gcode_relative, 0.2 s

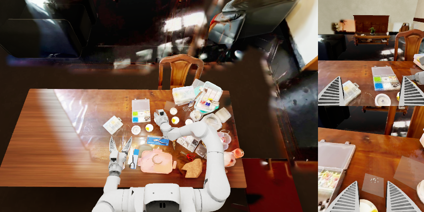R 632 4 30, 70 15 -69, 21 -98 0, 57. L 345 256 278, 94 -1 -35, -1 -100 1, 119. Camera 50 21 1415, 42 -1 -91, 0 -100 1

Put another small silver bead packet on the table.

T1 G91 G1 X-0.7 Y-0.9 Z24.4 A0.0 B0.1 C-0.1 S59.1
